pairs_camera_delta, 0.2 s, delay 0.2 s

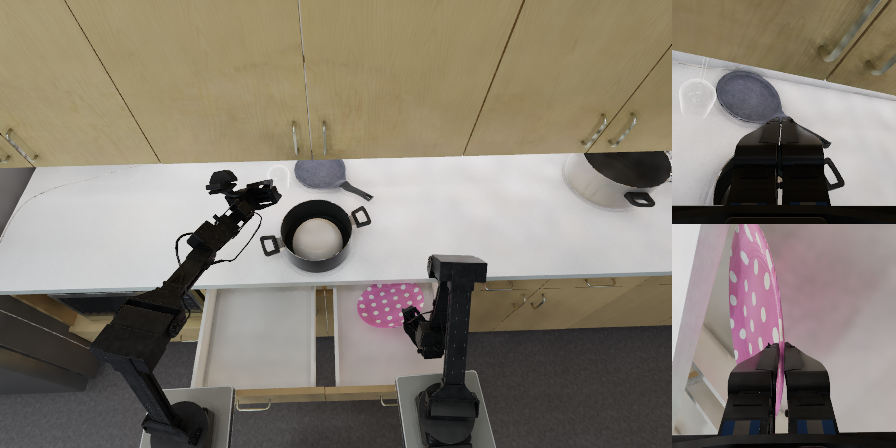R 227 304 1201, -7 -13 99, 45 88 15, 2. L -183 -114 1036, 31 -60 74, 89 -9 -45, 0. Camera 1179, -1 -54 -84

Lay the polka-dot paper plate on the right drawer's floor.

R: position x=+0 y=+7 z=+57 rotation rx=+2.5 ry=-3.0 rz=+1.8 grip=-2 | L: position x=+11 y=-14 z=-7 rotation rx=+8.5 ry=-0.5 rz=+8.9
